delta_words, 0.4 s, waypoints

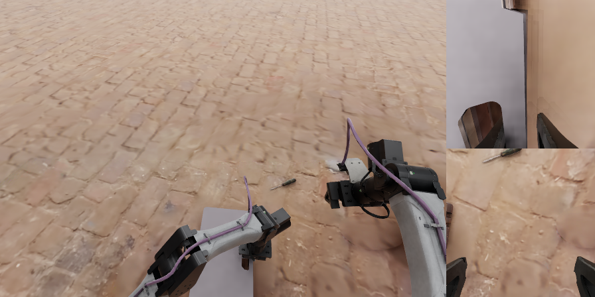R 355 566 368, -2 90 43, 100 0 6, 90. L 110 824 299, -2 100 1, 99 2 -11, 22. Camera 859, 1 71 70, 100 -1 0

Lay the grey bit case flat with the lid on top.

L left 3 up 16 near 5 tipnear 1 close 1
